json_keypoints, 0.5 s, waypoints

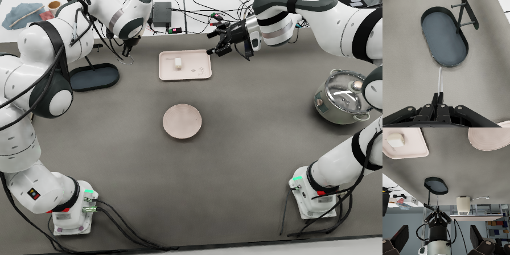R 521 -85 371, 11 86 -50, -99 12 0, 89. L 604 286 257, 13 41 -90, 97 -23 4, 4. Camera -202 19 1081, 44 -2 -90, -6 -100 -1
{"right": {"points": [508.5, -188.7, 430.7, 575.2, -92.1, 370.8, 467.2, -78.9, 370.7]}, "left": {"points": [587.6, 237.2, 364.9, 615.3, 283.5, 257.1, 592.0, 289.0, 256.1]}}

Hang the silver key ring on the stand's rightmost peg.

{"right": {"points": [508.7, -188.7, 430.8, 575.2, -92.0, 370.8, 467.2, -78.9, 370.8]}, "left": {"points": [664.8, 342.3, 309.4, 669.8, 419.4, 217.0, 649.5, 418.2, 217.1]}}
